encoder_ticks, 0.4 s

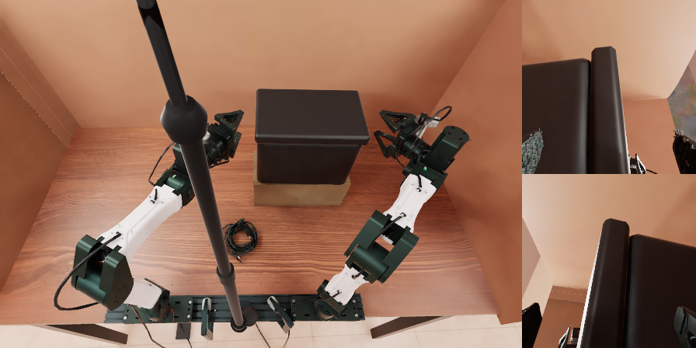R joints -41 95 83 5 -78 71, 413 -396 398, 81 59 -3, 10 -18 -98, 91. L joints -28 82 68 14 10 -83, 411 6 397, 80 -60 -1, -7 -11 99, 91. Camera -166 -41 1002, 56 -2 -83, -1 -100 1
1584,3132,2995,2102,1161,2855,91,1735,2985,2816,2211,2161,1109,91

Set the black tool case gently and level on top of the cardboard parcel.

1581,3134,2997,2107,1173,2895,91,1741,2986,2818,2201,2163,1095,91
